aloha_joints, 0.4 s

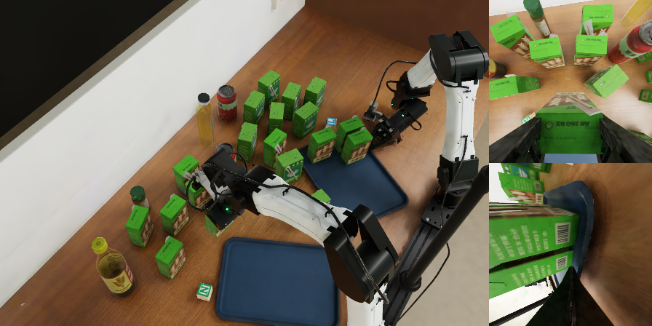R joints -45 125 57 -58 -56 -43, 251 -304 20, 34 81 -48, -17 -44 -88, 0. L joints -10 104 82 -41 -2 -2, 437 179 150, 44 -5 -90, -12 -99 0, 53. Camera 78 580 1101, 33 -47 -82, -82 -58 0
[-0.180, 1.824, 1.430, -0.721, -0.029, -0.035, 0.53, -0.793, 2.185, 0.989, -1.004, -0.974, -0.751, 0.00]

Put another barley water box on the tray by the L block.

[-0.474, 1.701, 1.386, -0.774, -0.117, -0.197, 0.31, -0.797, 2.186, 0.979, -0.985, -0.900, -0.743, 0.00]
